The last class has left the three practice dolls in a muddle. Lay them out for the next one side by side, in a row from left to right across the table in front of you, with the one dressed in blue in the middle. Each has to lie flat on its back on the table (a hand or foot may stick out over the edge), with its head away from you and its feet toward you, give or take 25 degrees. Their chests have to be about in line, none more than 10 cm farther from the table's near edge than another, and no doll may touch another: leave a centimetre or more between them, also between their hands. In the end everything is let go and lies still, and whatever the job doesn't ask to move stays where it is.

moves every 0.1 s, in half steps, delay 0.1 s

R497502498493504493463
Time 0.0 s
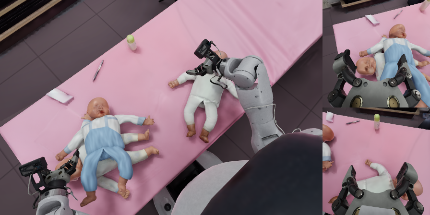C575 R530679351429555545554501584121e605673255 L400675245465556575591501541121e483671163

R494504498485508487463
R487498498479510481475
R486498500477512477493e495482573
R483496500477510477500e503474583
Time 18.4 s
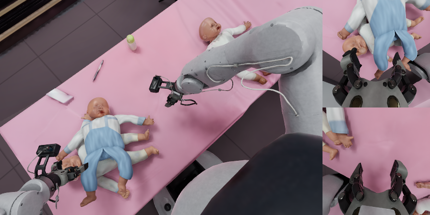C575 R502705311466594494527516595083e558572300 L414680235510594533599486510094e432624140

R451496480499494502500e490512500 L506502499495504497500e490480507
R443496477497492500500e484518501 L506502495491504496500e486474510
R426492470496490502500 L503502492490506497500
R451496480499494502500 L502500497494504498500
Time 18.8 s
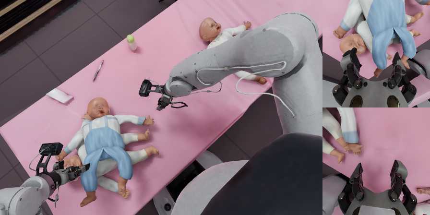C575 R491704305466593490521518596083e553574299 L415681234513595527598484508094e430622142

R452496478499492502500 L506502499495504497500
R442496474498492499500 L508502496492504494500e489484512
R427494468497490500500 L508502496492506494500e487478515
R452496478499492502500e486520500 L501500496494504498500
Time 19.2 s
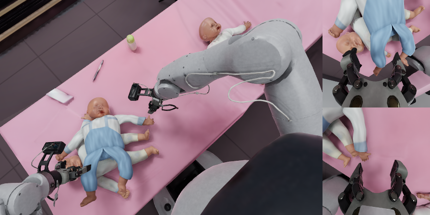C575 R481703301467593488517519597083e549577297 L417681233517596522598481505094e429621144

R453496479499492502500e489524502 L502502497494502498500
R441496476497492500500 L508502496491504496500
R426494470496492502500 L508502496491506496500e490484517
R450496477497494500500 L506502499495504497500e489474509
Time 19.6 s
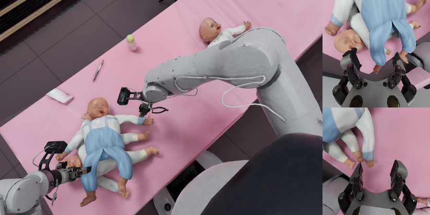C575 R471702297467593484512521597083e545581296 L418682232520597517598479503094e427620147

R461508482499494502500 L501500496494502498500
R463518483 L501500496494502498500
R462520481498496499500 L503500500497504498500
R472516485e487532498 L503502500e494482505
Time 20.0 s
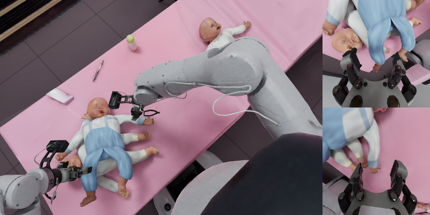C575 R464705293468593483509521597083e540586294 L418682231521597513598478502094e426617149

R480516491e493528503 L503502500497502498500e494476505
R487518494 L501500496
R492518497 L501500498496502499500
R494516498
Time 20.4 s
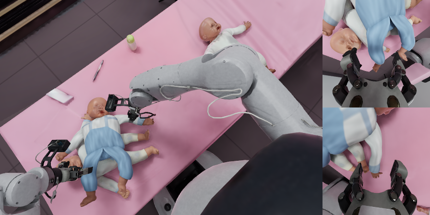C575 R461708292468593482509522597083e538591293 L419682231522597510597477502094e425614150

R494514498 L503500500e495482504
R494514498 L501500498498500499500e495476504
R494514498 L498500496
R496510499 L501500498498502499500
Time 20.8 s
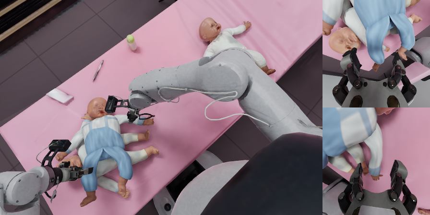C575 R460710291468593482509522597083e537593293 L419682231523597509597477502094e425613150

R497504500
hold
hold
hold
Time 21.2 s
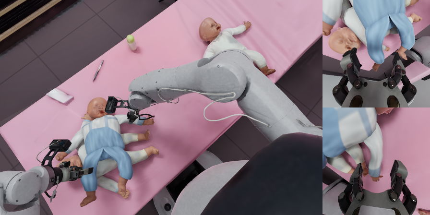C575 R460711291468593482509522597083e537594293 L419682231523597509597476501094e425613151

hold
hold
hold
R497508498504498501488 L501516498504500498500
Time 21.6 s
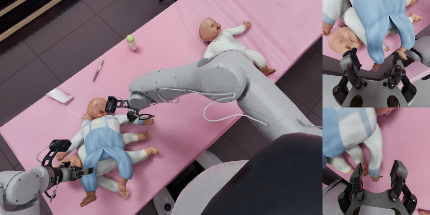C575 R460711291468593482509522597083e536594292 L419682231524597509597476501094e425613150

R495516494507500500488 L501532498507500497500
R494520491507500497492 L501544491505502496500
R493520490508500496500 L503544490505502496500
R490528493507502497500 L506544495
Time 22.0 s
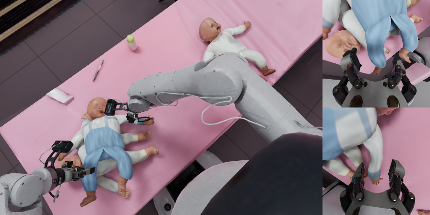C575 R458714291469594488509516598072e535597291 L419689231526596514597474498094e425613149

R490536490e497542500 L510544497
R496528495e504536508 L509528501e497496508
R495522494 L509524501e497494508
R493522500 L505520503
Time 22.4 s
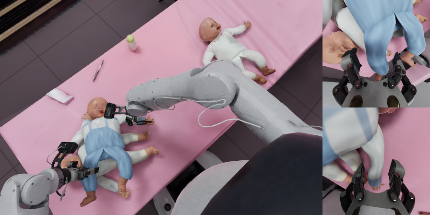C575 R456720290469594489509515598072e534602290 L421695231526595514596474499094e425614150

R494524498 L506522502
R498518496 L507518500
R497514498 L506516499
R497514498e505522503 L504516501
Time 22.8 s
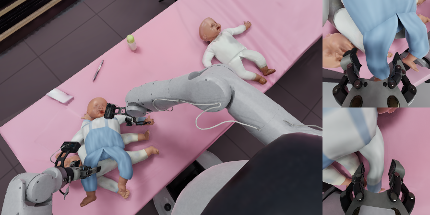C575 R455723290469594489510515598072e533607290 L422698231526596514597474499094e425615151

R497514498e507526505 L506516502
R498514496 L506516502
R497514500 L504516501
R500508500 L503512500
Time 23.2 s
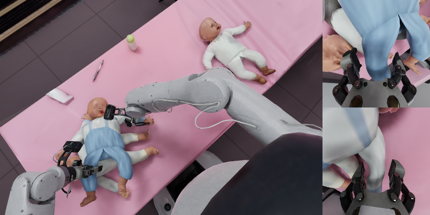C575 R454726289469594489510515598072e533610290 L422701232526596514597474499094e425616151

L503506500
hold
hold
hold
R500500500498500499460 L501500498500500500460
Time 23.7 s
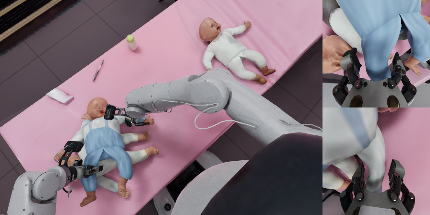C575 R455726289469594489510515598066e533611289 L423702232526596514596474499088e425616151

R500500500500500500460 L501500498500500500460
R497500500500500500460 L500500500500500500460
R498500499500500500460 L498500499500500500460
R498500499499500502460 L498500499500500500460
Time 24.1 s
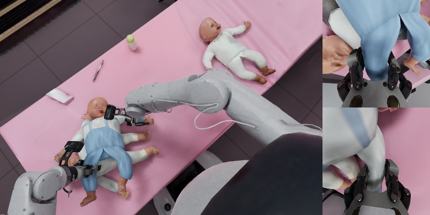C575 R455726289469595489510515598042e533611289 L423702232526595514596474498064e425616151

R498500499499500502460 L498500499500500500460
R498500499500500500460 L498500499500500500460
hold
hold
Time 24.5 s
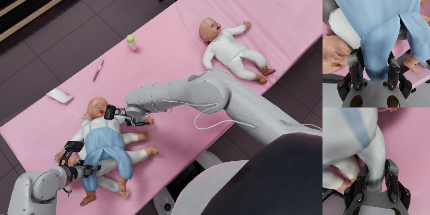C575 R455726289469595489510515598042e533610290 L423702232526595514596474498064e425616151

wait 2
R500482500 L500486497502500501490
R500462500502502501490 L501472496505500503490
R499442504508502503490 L502458497509500504490
R495430511511500505490 L499448502512500504490
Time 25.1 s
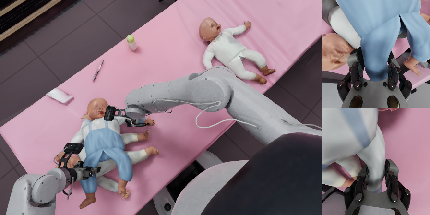C575 R455720288469595491510513599042e534605291 L423697230525595517597475497064e426613147

R494430513509500504490e519450518 L499450504510500503490
R495434514509502504490e521458519 L499452504510500503490
R496458509505502503490 L501470506508500503490
R496480509 L501486506
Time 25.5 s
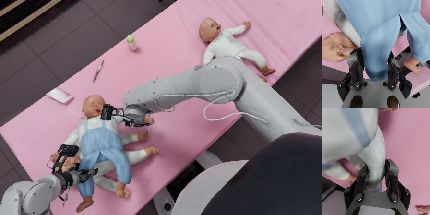C575 R455711289468594495509509599042e536599293 L423690230524595521597477496064e426610144

R496492509 L501494506
R496492509 L499496504
R496492509 L501496506
R496492509 L501496506
R495494507 L500496503
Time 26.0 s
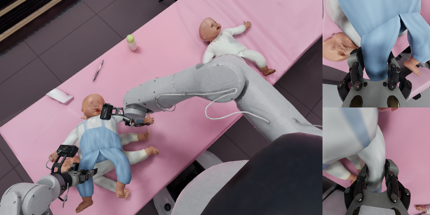C575 R455711289467594495509509599042e537597293 L423690230523595522597477496064e427610143

R497496505
R498496503
R498496503
R498498503
hold
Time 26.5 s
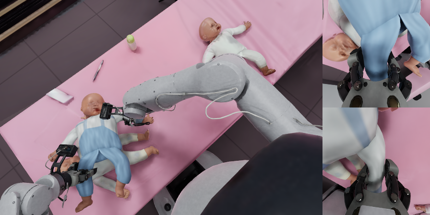C575 R455710289467594495509508599042e537596294 L423689230523595522597477496064e427609143

hold
R503480517504498501490 L516486509500498500490
R505460531506494502490 L530468516502494501490
R515450545508490503490 L546460528506492502490
R524454549507488505490 L557462533506490502490
R529458550505490503490 L562468534506492502490
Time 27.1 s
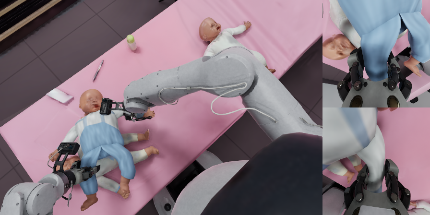C575 R457702297466594497503504600042e541591296 L430683235520595525598479504064e427609143

R535474551505492503490 L561482538506494502490
R541490553505492503490e544492531 L563496542506494502490
R545498554503492502490e547500533 L566502545504496501490
R531502532 L546502528
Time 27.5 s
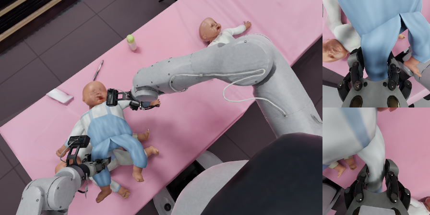C575 R465699308463593498496501600042e549586301 L442681243516594530598481509064e426611146

R531504532500496500490 L546504528503498500490
R536502543503494502490 L556506535504494501490
R546502550504494501490 L568508543504496501490
R531502532 L545504527
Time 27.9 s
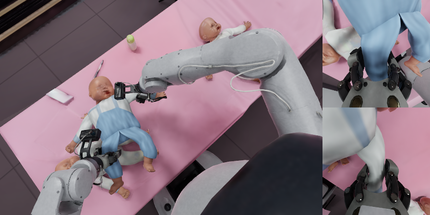C575 R470699315463593498492499600042e554586304 L451682249514594533597481513064e425614152

R531502532502496501490e528504515 L546504528503498500490e500532532
R536500543502492501490e538504519 L558504536503494502490e502538543
R546502550502492501490 L568506543504494501490
R530504531 L544504528
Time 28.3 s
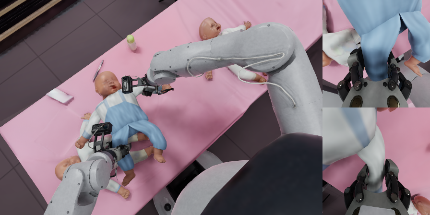C575 R477698323462592498487497599042e560586307 L461683256511593535597482517063e425620159

R531504529503496500490 L544506528503498500490
R538504539503494500490 L556510535502496501490
R547504548503494500490 L566510545504496501490
R530504531e530508514 L544506528
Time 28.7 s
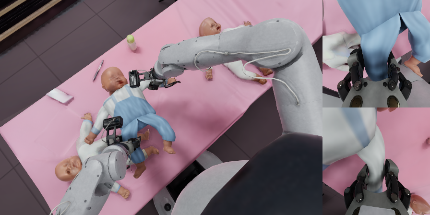C575 R483699331461592499484495599042e565586309 L470685263509592537596483520063e426625169

R530504531502496501490e531512512 L544506528503498500490
R538508537502494501490 L553510535502496501490
R548512543502496501490 L566514542504496501490e529546562
R532510528 L542510527e525538537
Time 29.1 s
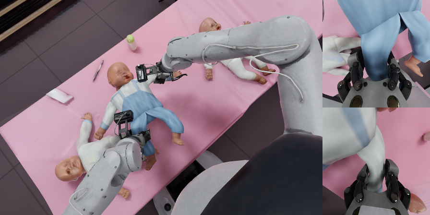C575 R490699338460592499480492598042e571587311 L479686270506592540596483523063e429630178

R533510526501496498490 L546512525501498498490
R536510535502494501490 L555514534501496498490
R548514543503494500490e534520511 L566518542503496500490
R533512526e526518508 L545512527
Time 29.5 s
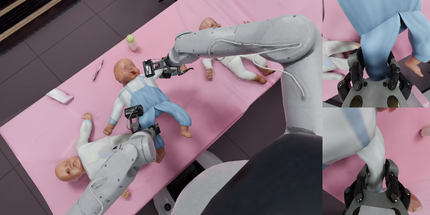C575 R496700345460592499476490597042e575588312 L488689276505591541595482527063e435637187

R533514526500498500490 L545512527502500501490e544546528
R537514534502496501490 L555516534502496501490e569574527
R550518540501494498490 L570520540502494497490
R534516521 L550514523
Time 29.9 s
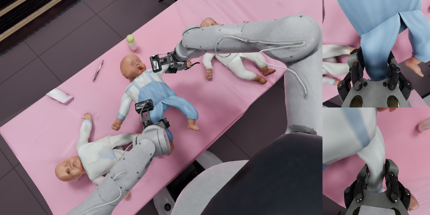C575 R503702353459591500473489596042e579591314 L497692283503590543594484528063e444646194

R528528520 L539526521502498497490
R529540525502496501490 L543540526503498500490
R538550529 L554550531501496498490
R528562515 L540558516
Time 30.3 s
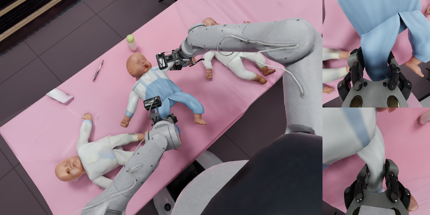C575 R510709359459591500472487595042e580597314 L506699289502589545593482531063e455654196

R515564503e495552504 L521560505
R503558495e494548501 L511554498e545538475
R502548497500498500490 L510544500e546536476
R502538494 L512536496
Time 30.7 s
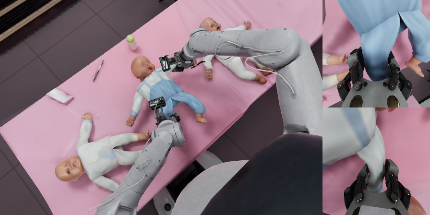C575 R511717360459591500471487595042e579604315 L507708290502589545593482531063e462659195

R502532494 L508528496
R499526494 L504522498
R498522496 L504518498e530518485
R498520496 L506516499e536520484
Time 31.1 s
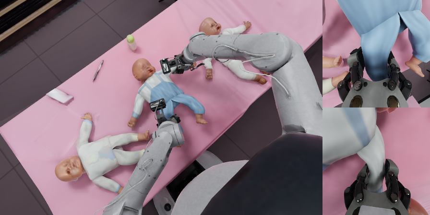C575 R511722360459591500471487595042e578608315 L507713290502589545594483531063e466662192

R501520496 L507518497
R502522494 L507516497
R499520494 L506516499
R499514494 L506510499e524512490
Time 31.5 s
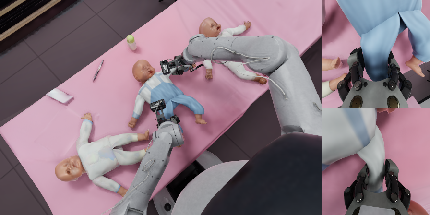C575 R511725360459591500471487595042e577610314 L507716290502589545593482531063e470664190

R499508494 L504504498e523510492
R499504494 L506502499
R499504494 L506500499
R501504496 L506500499
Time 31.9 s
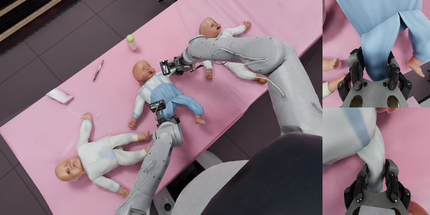C575 R511726360459591500471487595042e576611314 L507716289502590544593482531063e472666189

R501504496 L506500499
L504500501
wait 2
R498506496 L502504501
R498512496 L502508501502500501490
R499514494498500499490 L502510501
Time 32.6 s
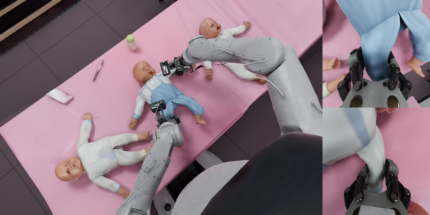C575 R511727359460591500471487595042e576611314 L508717289502590544593482531063e473666189

R499514494 L502510501
R499516494 L502512501e524510490
R500500500 L500500500
R500500500500500500490 L500500500500500500490
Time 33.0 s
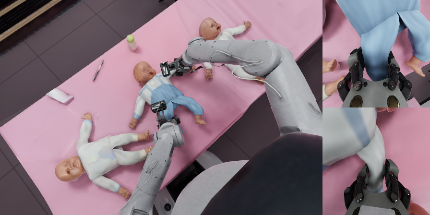C575 R512729359460592500471487595042e575613314 L508719289502589545594482531063e475667188

hold
hold
hold
hold
